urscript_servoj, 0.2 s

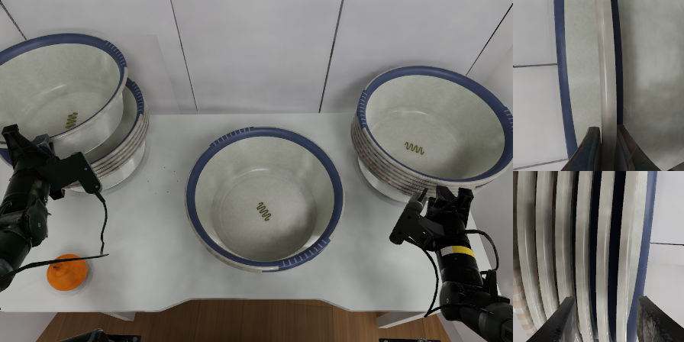R joints -12 73 -5 0 -47 -89, 301 -360 206, 93 -21 -29, 28 -6 96, 30. L joints 17 68 -32 1 -16 89, 357 424 297, 90 34 -28, -26 -9 -96, 8. Camera -5 -2 804, 51 2 -86, 2 -100 -1
servoj([-0.2142, 1.2809, -0.0825, -0.0081, -0.8223, -1.5483]) # right
rq_move(178) # right
servoj([0.2988, 1.1886, -0.5658, 0.0235, -0.2856, 1.5529]) # left
rq_move(236) # left

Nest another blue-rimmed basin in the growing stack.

servoj([-0.2145, 1.2874, -0.1062, -0.0072, -0.8337, -1.5510]) # right
rq_move(179) # right
servoj([0.2897, 1.1411, -0.6392, -0.0153, -0.1939, 1.5916]) # left
rq_move(255) # left
